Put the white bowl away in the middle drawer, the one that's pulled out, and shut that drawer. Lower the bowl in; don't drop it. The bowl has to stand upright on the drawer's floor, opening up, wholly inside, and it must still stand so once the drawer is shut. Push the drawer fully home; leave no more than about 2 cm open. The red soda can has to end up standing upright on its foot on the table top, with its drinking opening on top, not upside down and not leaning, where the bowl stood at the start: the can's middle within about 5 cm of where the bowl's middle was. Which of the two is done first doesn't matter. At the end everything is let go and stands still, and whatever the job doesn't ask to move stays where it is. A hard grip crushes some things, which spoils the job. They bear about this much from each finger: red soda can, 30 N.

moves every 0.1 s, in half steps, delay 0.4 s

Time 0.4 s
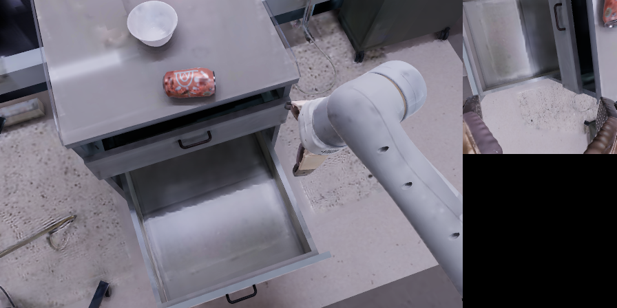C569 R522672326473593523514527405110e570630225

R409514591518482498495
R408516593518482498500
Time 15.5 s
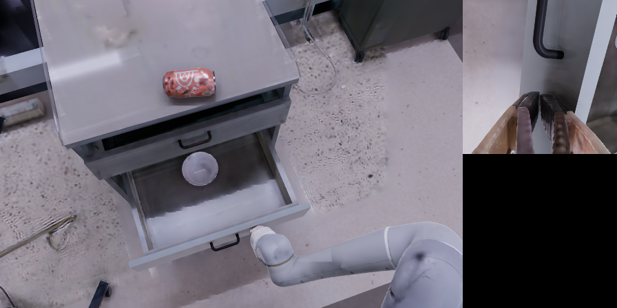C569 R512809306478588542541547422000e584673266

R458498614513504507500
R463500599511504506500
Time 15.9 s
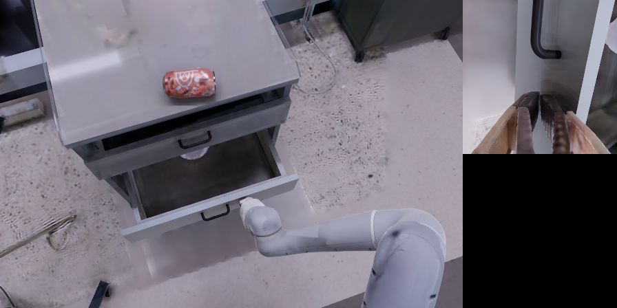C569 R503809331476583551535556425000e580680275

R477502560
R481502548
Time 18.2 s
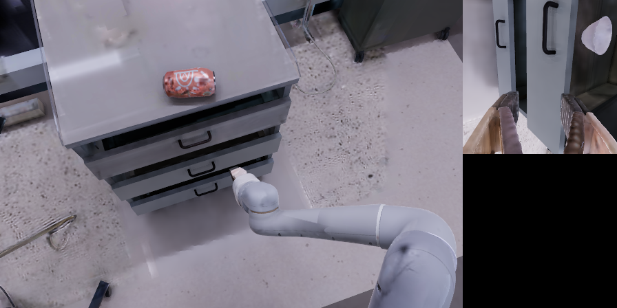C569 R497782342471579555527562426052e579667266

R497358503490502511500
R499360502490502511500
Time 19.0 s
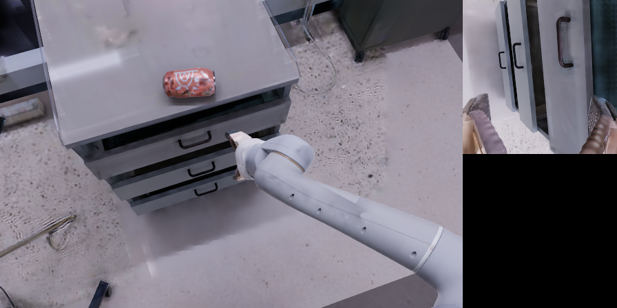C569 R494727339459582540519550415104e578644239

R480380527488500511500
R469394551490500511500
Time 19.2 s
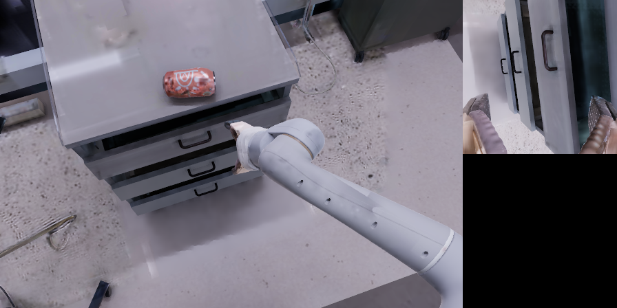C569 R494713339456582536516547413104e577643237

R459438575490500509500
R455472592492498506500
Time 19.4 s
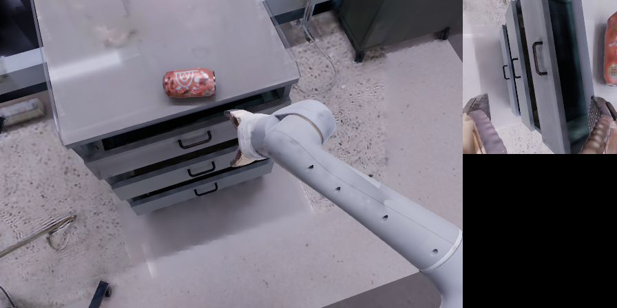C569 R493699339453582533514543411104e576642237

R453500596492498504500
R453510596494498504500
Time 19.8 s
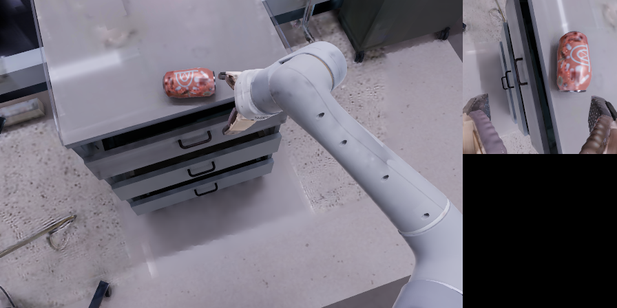C569 R489679351448581528510538408104e568645252

R480510533
R490508509
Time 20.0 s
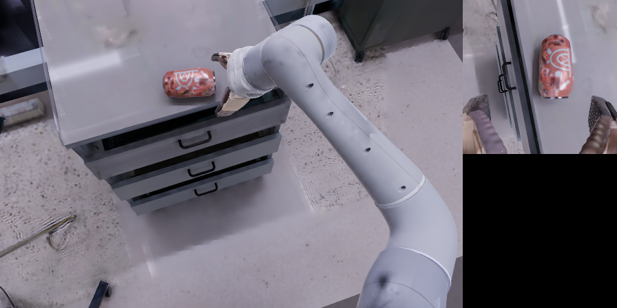C569 R485678361447581526509536407104e562649262

hold
hold
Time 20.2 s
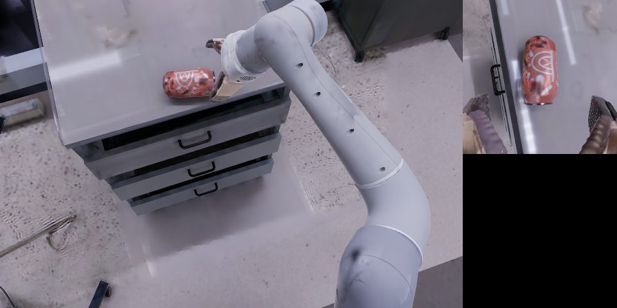C569 R482679369446581525509535407104e556653270

hold
hold
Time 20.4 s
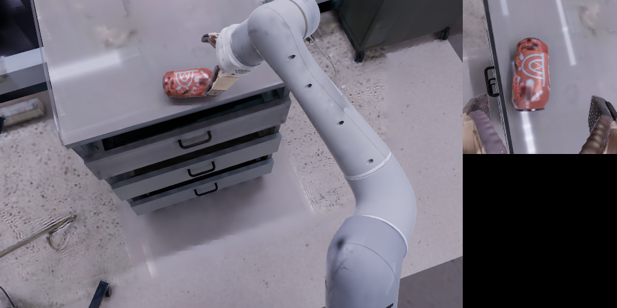C569 R480680372446581525510535407104e553654274

R490516503494500500500
R483530507487500500500
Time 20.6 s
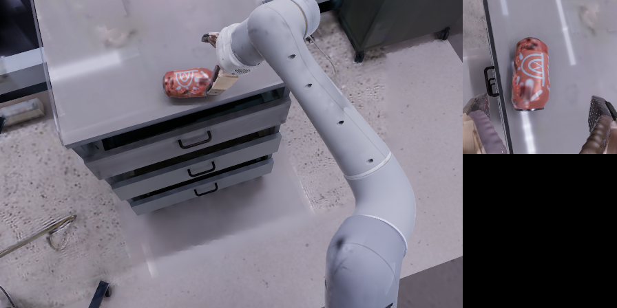C569 R480680372446581525510535407104e553655274

R469546510482500498500
R462556512477500498500
R459560509477498498500
R461558508480498497500
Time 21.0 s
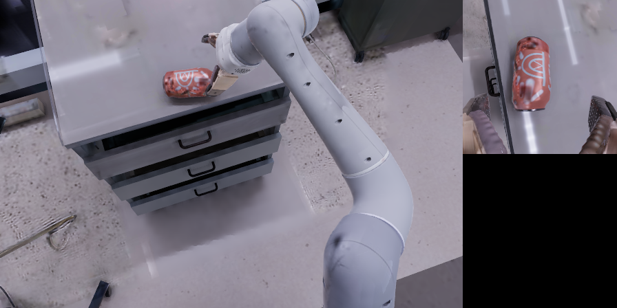C569 R479681372446581522510532406104e551656276

R466548505485498499500e461518527
R471542503487500500500e473508516
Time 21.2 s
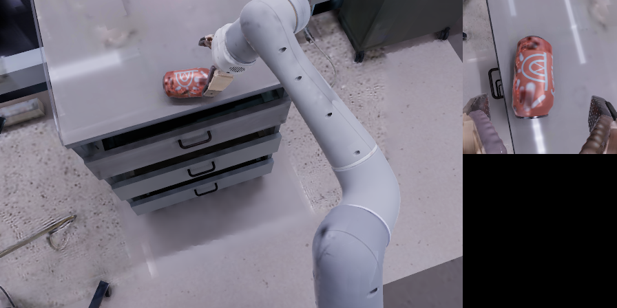C569 R477686373447583517510525404104e547659280

R484536503495502496494
R481534500498500499494
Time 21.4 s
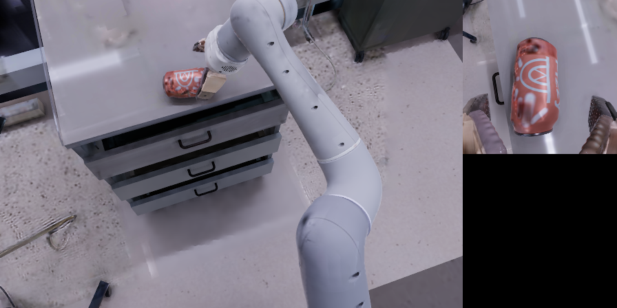C569 R473692374448585510510518402104e542663285

R491518497498498499487
R502506501500500500487
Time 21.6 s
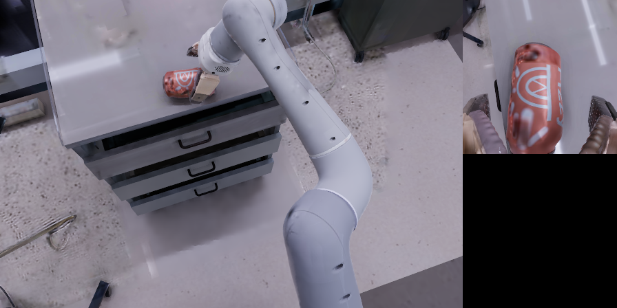C569 R470696374447585505511513401104e538665288

R501500503500500500487
R503500499500500500487
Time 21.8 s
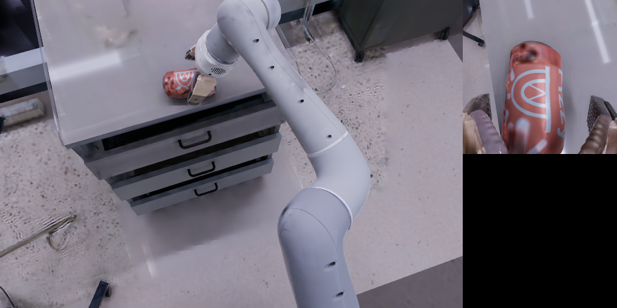C569 R468700375448585504511511401100e537665288

R500500500500500500487
R501500498500500500487
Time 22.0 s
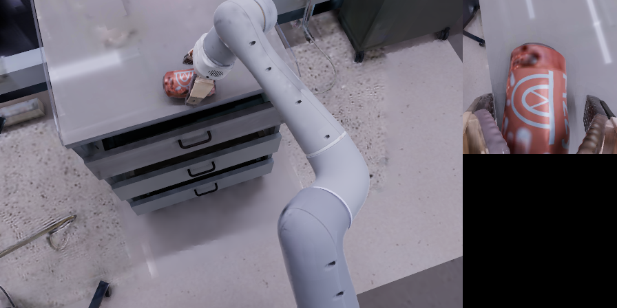C569 R467701374448585503511511401091e537665288

R502498501500500500487
R502498501500500500487
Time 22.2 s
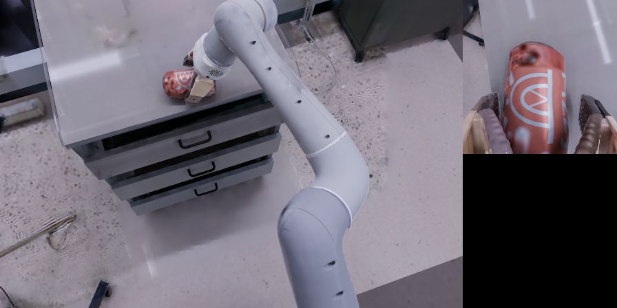C569 R467701374448585504511511401082e537666288

R502498501500500500487
R500500500500500500487
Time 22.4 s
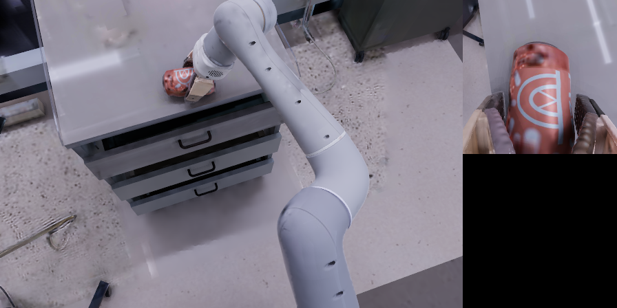C569 R467701374448586503511511401072e537666288

R500500500500500500494
R500480500505496498494
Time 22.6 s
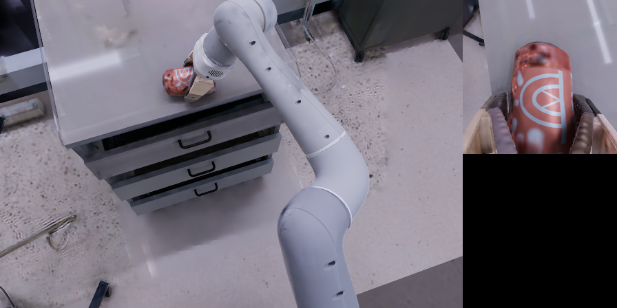C569 R467701374448586503511511401066e537666288

R500462500513490494494
R494450506526484492504
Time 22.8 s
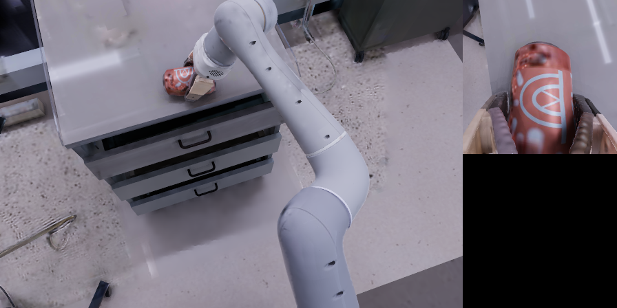C569 R467701374448586503511511401066e537666288

R490448511533480490500
R487452512535480491500
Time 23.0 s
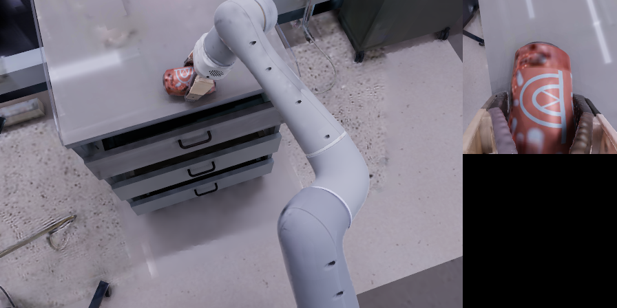C569 R467701374449586503512511401066e536665288

R485458514537480492500e504450463
R488460511537480492500e510450461
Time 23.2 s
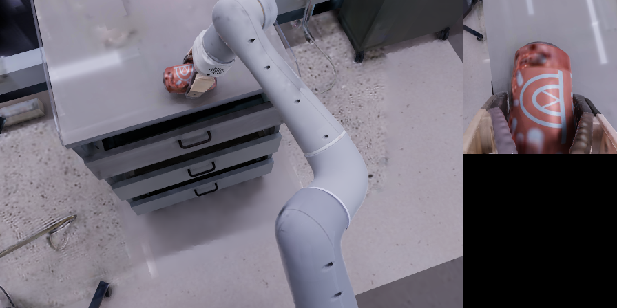C569 R468697375451587507517517403066e536664288

R492458510537480490500
R492474504521488495500
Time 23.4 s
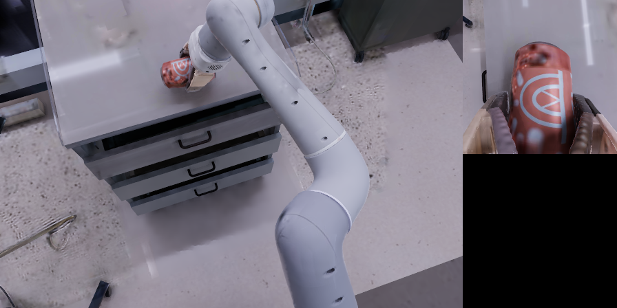C569 R467692377453587514525529408066e535660285

R497490497
hold
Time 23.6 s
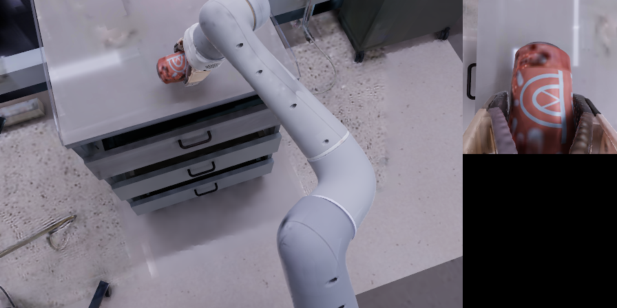C569 R466689379454586523533540415066e536656282

hold
R491496514514486490500
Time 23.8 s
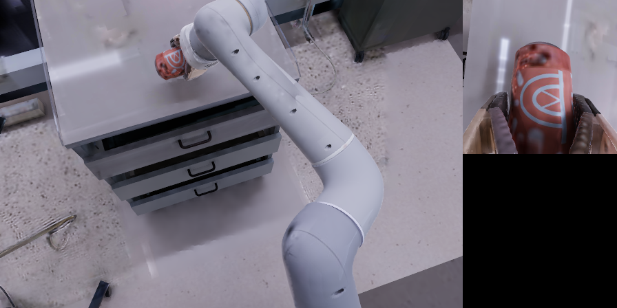C569 R465685380455584530539549422066e537653279

R482492528531474479500
R474490533535470478500
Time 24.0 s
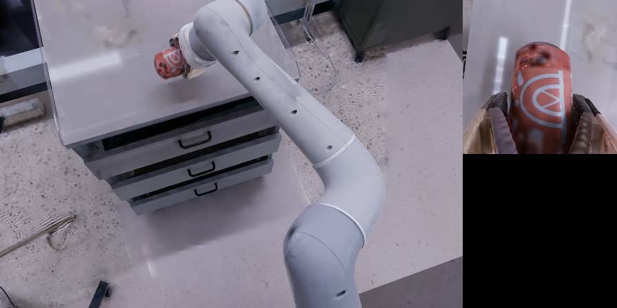C569 R465684380455584530540549423066e537652278

R473492529533468478500
R476494532534468476500
R476494532534468476500
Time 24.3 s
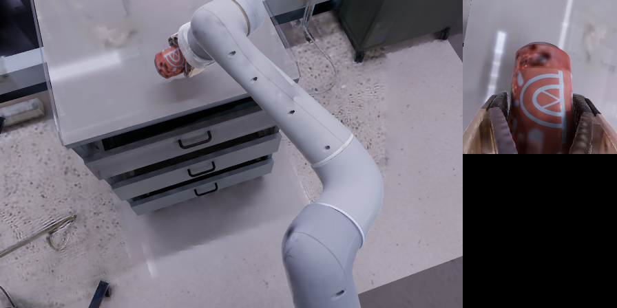C569 R465684383457584534548553430066e536652279

R477492530533470478500
R477492530533470478500
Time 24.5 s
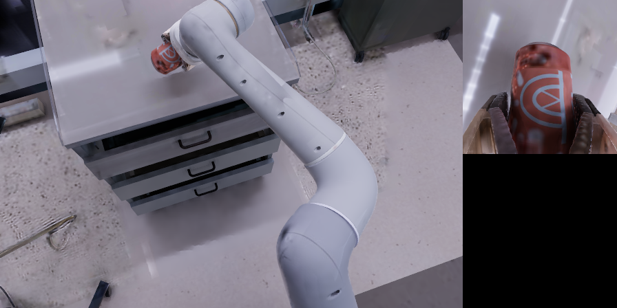C569 R462683386460582540560557444066e534652279

R476494532534470476500
R474498533534468476500
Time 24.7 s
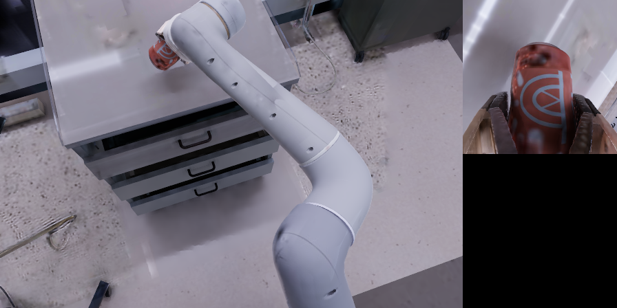C569 R460682390462580546572557460066e532652279

R474504533533468478500
R475510536531470477500
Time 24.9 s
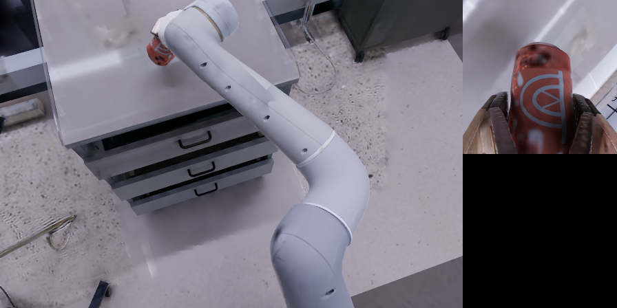C569 R458682394463577552580555476066e531651279

R476514538532470475500
R475514542534470476500
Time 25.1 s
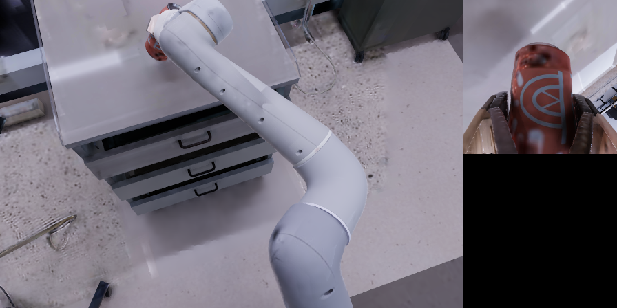C569 R456680398464573558587549493066e531651279

R475518540531470477500
R477520541531470477500
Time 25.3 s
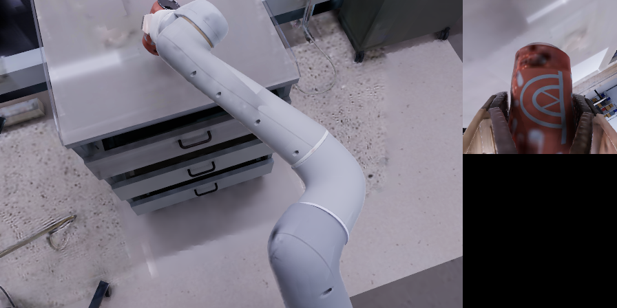C569 R453680402462568563591541510066e530652280

R480532540531472479500
R483546536526476481500
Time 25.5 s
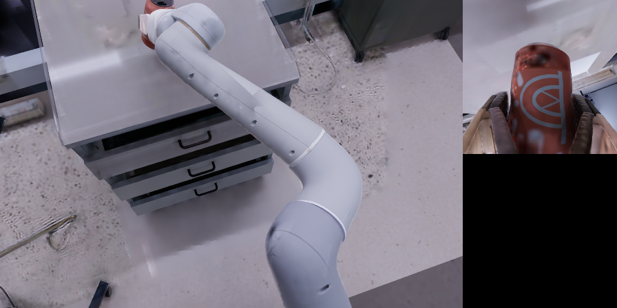C569 R450680406461563567592530526066e529653281

R492552523515486488500
R498548512506494496500
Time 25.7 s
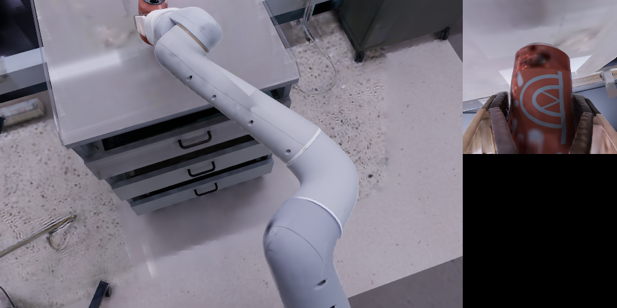C569 R447681410458558570590518540066e529655283

R502536505
R503532503
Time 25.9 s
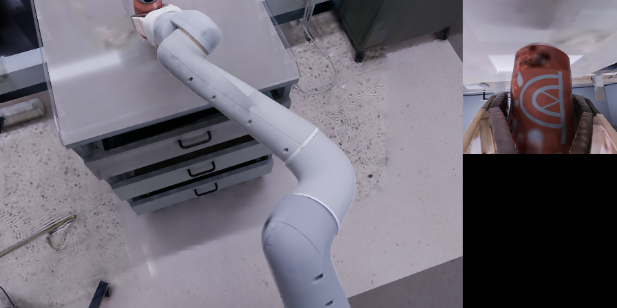C569 R444683415454553572586506551066e529658284

R502520501
R502510501
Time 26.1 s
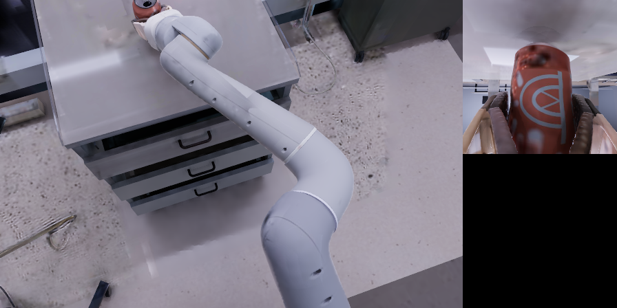C569 R443687416453551572584501554066e529660286

R504504501
R504504501
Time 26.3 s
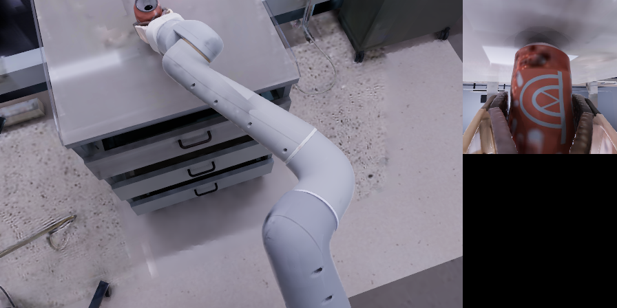C569 R443690417453550572584500555066e529660286

R502504501
R502504501
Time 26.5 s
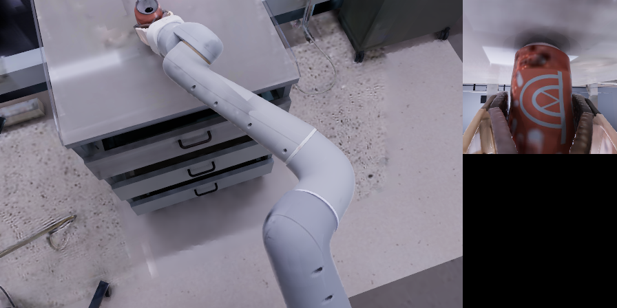C569 R443692417453551572584500555066e530661286

R502504501
hold
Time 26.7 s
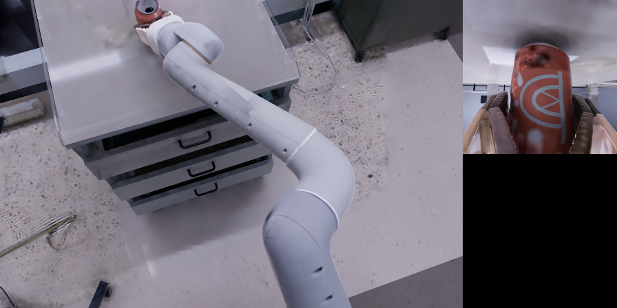C569 R443692417453551572584500555066e530661286

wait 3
R500500500500500500540
R500500500500500500540
R501498498500500500536
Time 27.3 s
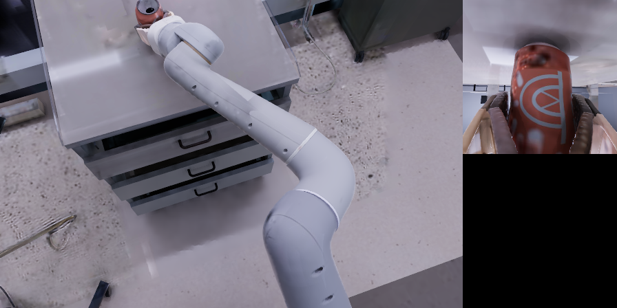C569 R444692417453551572584500555066e530661286

R501498496500500500517
R510488484500500500506
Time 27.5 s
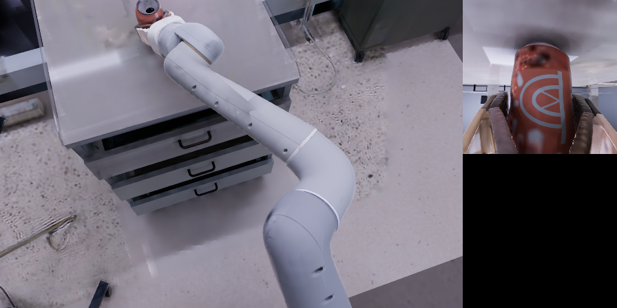C569 R444692417453551572584500555072e530661286

R518476472
R529460459
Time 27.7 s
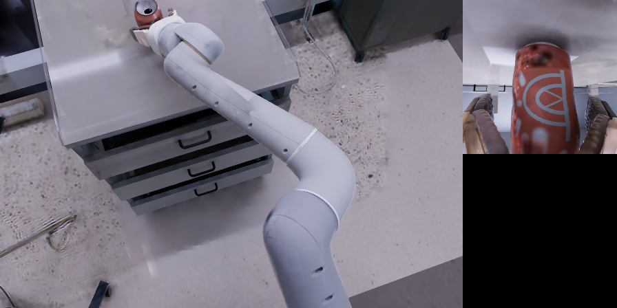C569 R444692417453551572584500555103e530661286

R537454449
R549446445502500501540
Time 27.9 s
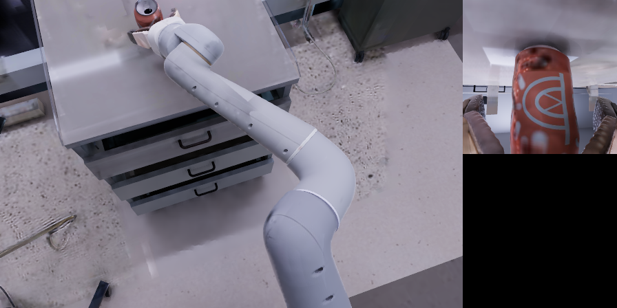C569 R444693416453551572584500555114e530660286

R558444444502502501540
R578446453502502501535
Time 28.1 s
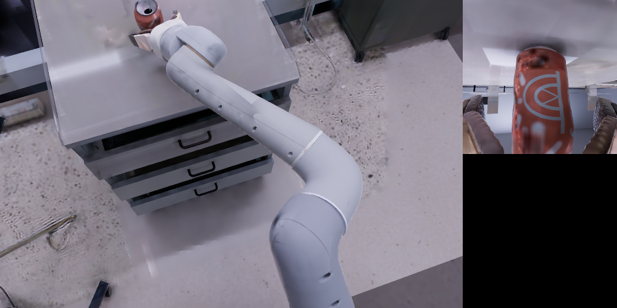C569 R446691413453552572584500555114e533657283

R595448464502500501517
R600456474500502500506
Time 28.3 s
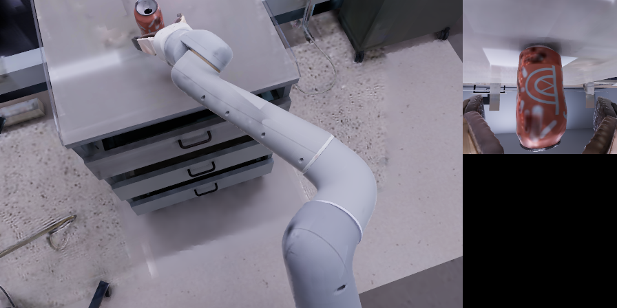C569 R449688407453552571583500555122e538653279

R593462478
R570472482
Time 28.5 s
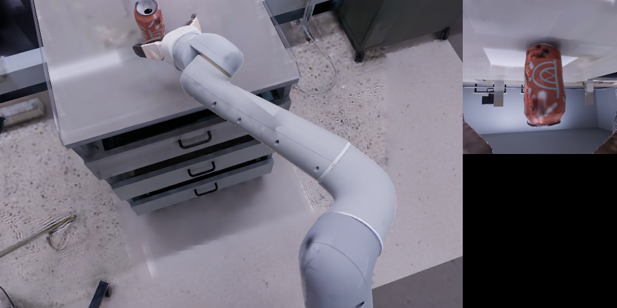C569 R455683402453552572584500555153e544649273

R558476486
R531486492
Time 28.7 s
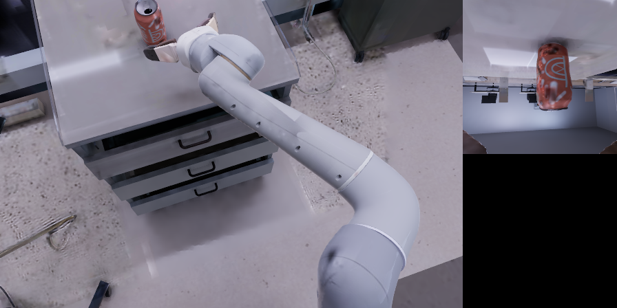C569 R465679398453551572583500555164e550647268

R512492496
R499498496
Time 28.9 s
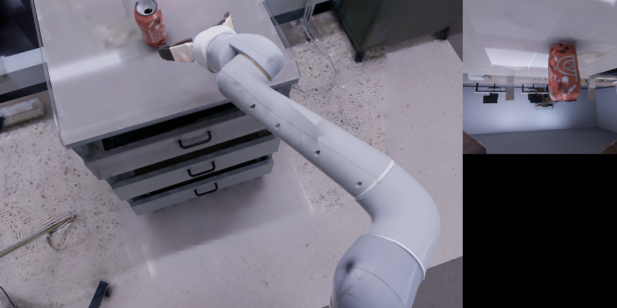C569 R473676396453552572584500555164e555645264

R501496498
R501494498
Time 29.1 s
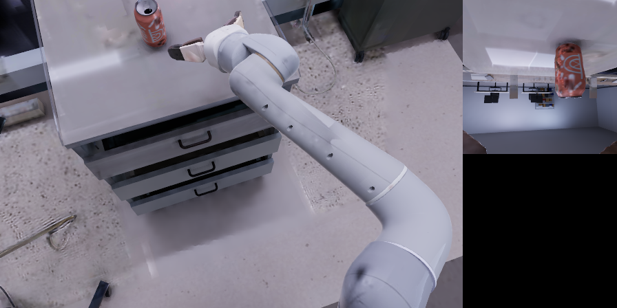C569 R478674395453551572584500555164e558644262

R501494498
R500496500
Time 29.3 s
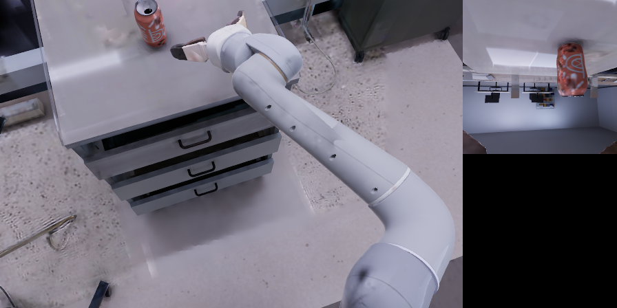C569 R479674395453552572584500554164e558644261

hold
hold
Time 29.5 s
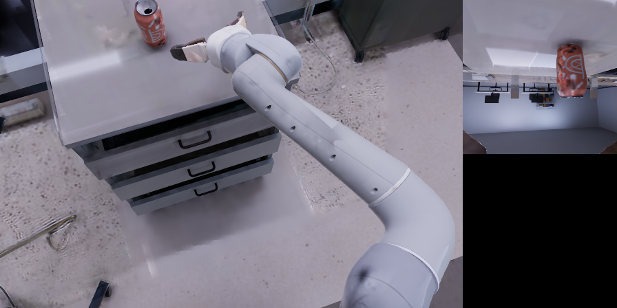C569 R479674395453552572584500554164e558644261

hold
hold
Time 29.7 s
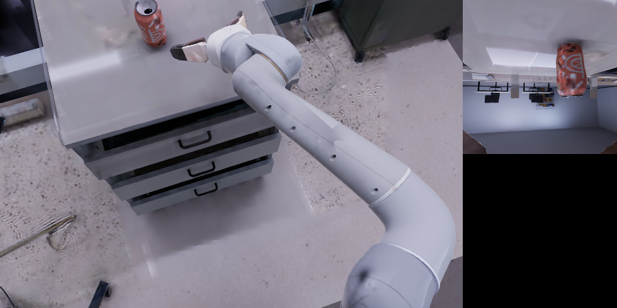C569 R479674395453552572584500554164e558644261

hold
hold
